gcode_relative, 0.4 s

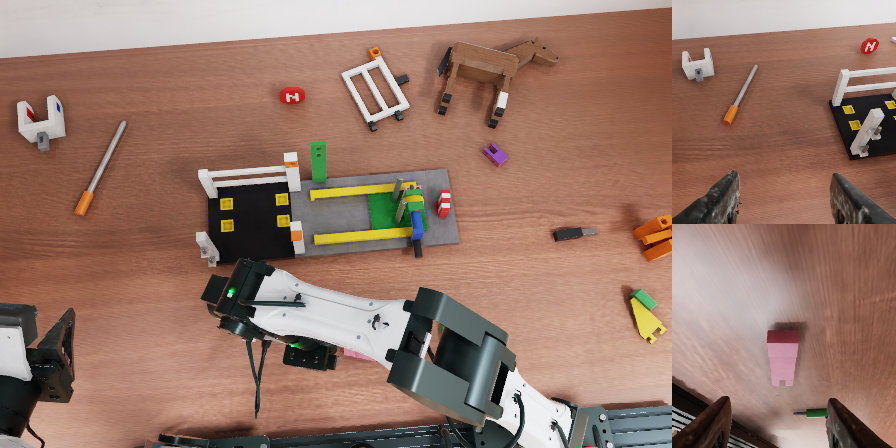R 156 40 63, -12 -43 -89, 96 -27 0, 45. L 186 379 257, 89 -13 -45, -14 -99 0, 40. Camera 49 61 910, 33 -4 -94, -8 -100 1

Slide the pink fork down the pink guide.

T1 G91 G1 X-0.4 Y-7.9 Z-20.9 A0.2 B-0.1 C0.0 S45.6
T2 G91 G1 X0.0 Y0.0 Z0.0 A0.0 B0.0 C0.0 S40.0
